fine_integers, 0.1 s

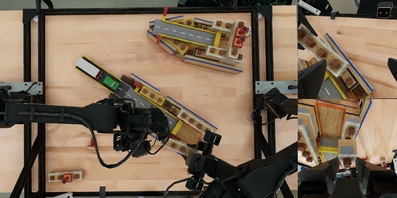R -163 -127 158, 19 50 -84, -93 37 1, 31. L -135 -6 172, -57 -41 -71, -33 91 -27, 79. Camera -3 -2 851, 2 0 -100, -1 -100 0
-16272,-12719,15803,-14782,21888,4385,3129,-13505,-617,17210,2900,-23935,4834,7882

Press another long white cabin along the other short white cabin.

-17004,-13336,16119,-11543,21360,4630,0,-10181,-3395,16965,6171,-21742,3981,7980
